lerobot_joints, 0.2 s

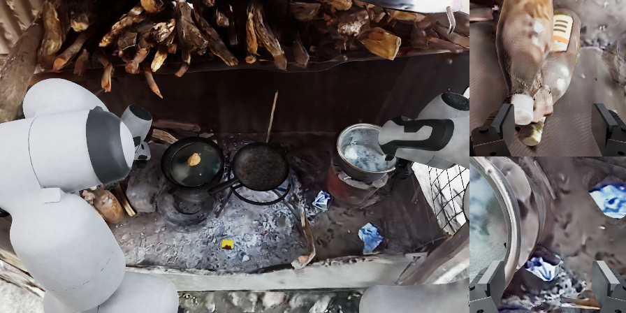R joints -11 -5 -2 -142 4 146 28, 495 -420 356, 17 0 -98, -98 0 -17, 60. L joints -3 6 22 -140 48 135 -1, 416 545 291, -17 53 -83, -90 -43 -9, 54. Camera -123 55 1099, 64 5 -76, 8 -100 0
{"right_j1.pos": -11.3, "right_j2.pos": -5.0, "right_j3.pos": -2.4, "right_j4.pos": -141.7, "right_j5.pos": 4.1, "right_j6.pos": 146.2, "right_j7.pos": 28.1, "right_grip.pos": 71, "left_j1.pos": -3.0, "left_j2.pos": 6.0, "left_j3.pos": 21.7, "left_j4.pos": -139.9, "left_j5.pos": 48.1, "left_j6.pos": 134.6, "left_j7.pos": -1.3, "left_grip.pos": 63}

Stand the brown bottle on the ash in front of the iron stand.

{"right_j1.pos": -11.3, "right_j2.pos": -5.0, "right_j3.pos": -2.4, "right_j4.pos": -141.7, "right_j5.pos": 4.1, "right_j6.pos": 146.2, "right_j7.pos": 28.1, "right_grip.pos": 71, "left_j1.pos": -2.7, "left_j2.pos": 9.9, "left_j3.pos": 22.2, "left_j4.pos": -136.0, "left_j5.pos": 49.0, "left_j6.pos": 132.0, "left_j7.pos": -1.2, "left_grip.pos": 63}
